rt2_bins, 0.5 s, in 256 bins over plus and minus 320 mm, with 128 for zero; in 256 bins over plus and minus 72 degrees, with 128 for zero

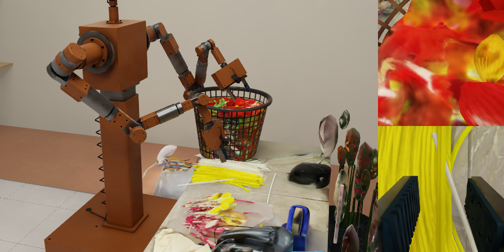R 476 63 122, 41 3 -91, 6 -100 0, 29. L 469 388 327, 57 -2 -82, -52 -78 -35, 88. Camera 939 -1680 927, -32 88 -34, 94 34 0

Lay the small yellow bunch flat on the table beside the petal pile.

0 130 128 113 127 142 129 169 128 128 128 128 128 128 0
